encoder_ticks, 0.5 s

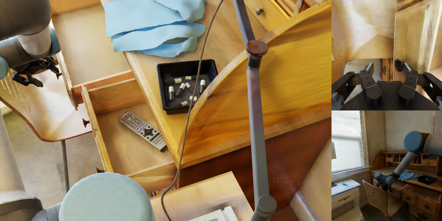R joints -176 -15 67 -140 -120 5, 739 57 -88, -1 -50 -86, -1 -86 50, 64. Camera -212 1 854, 57 -22 -79, -36 -93 0
41,1881,2811,458,682,2101,64

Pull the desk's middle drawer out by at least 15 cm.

42,1866,2820,463,684,2103,64
